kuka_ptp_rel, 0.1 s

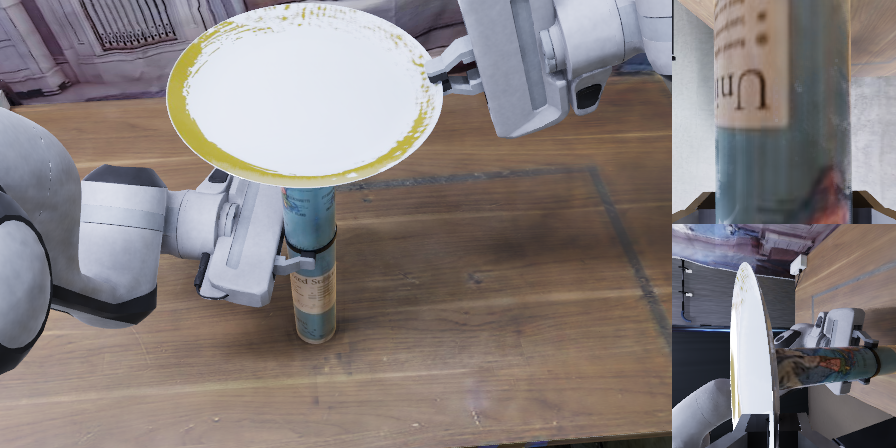R joints -35 -9 24 -122 69 88 18, 497 -143 466, 0 93 -37, 0 -37 -93, 5. L joints 5 29 -11 -119 -81 90 11, 496 -11 227, -22 -98 1, 98 -22 -1, 60. Camera 15 5 875, 61 -6 -79, -10 -100 0

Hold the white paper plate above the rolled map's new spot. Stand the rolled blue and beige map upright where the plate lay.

R: PTP_REL {A1 -0.16, A2 0.06, A3 0.19, A4 0.03, A5 0.07, A6 0.02, A7 -0.04}
R: GRIP(0.0)
L: GRIP(18.6)
